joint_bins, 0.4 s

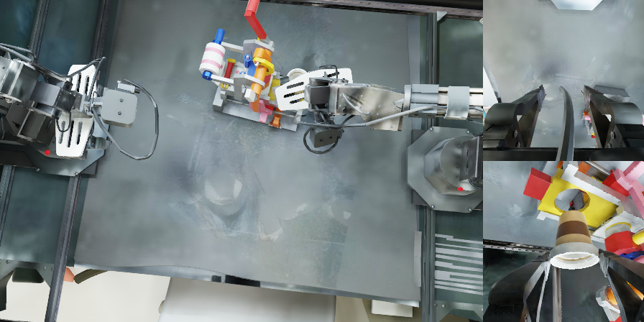R joints -6 2 17 -31 60 -102, 137 -72 159, 47 19 -86, -36 93 1, 50. L joints -13 -39 30 4 86 -15, -31 281 247, 1 -23 -97, 100 1 1, 47. Camera -196 22 919, 19 1 -98, 9 -100 1

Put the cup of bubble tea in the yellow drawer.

128 131 131 126 123 132 41 128 128 128 128 128 128 205
